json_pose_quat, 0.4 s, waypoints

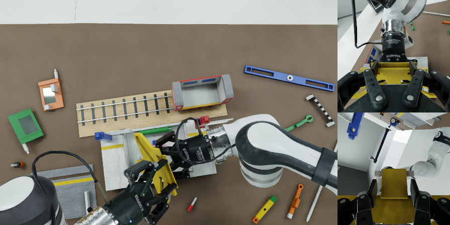R 409 58 221, -29 94 -15, -86 -33 -39, 53. L 393 10 296, 50 -67 -55, -86 -33 -39, 65. Camera 454 15 873, 15 -1 -99, 0 -100 1
{"right": {"position": [0.409, 0.058, 0.221], "rotation": [0.484, -0.689, 0.319, 0.436], "gripper": 0.053}, "left": {"position": [0.393, 0.010, 0.296], "rotation": [0.105, 0.669, -0.570, 0.465], "gripper": 0.065}}

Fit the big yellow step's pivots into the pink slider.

{"right": {"position": [0.445, -0.091, 0.238], "rotation": [0.394, -0.770, 0.357, 0.353], "gripper": 0.052}, "left": {"position": [0.405, 0.018, 0.277], "rotation": [0.059, 0.733, -0.441, 0.515], "gripper": 0.025}}
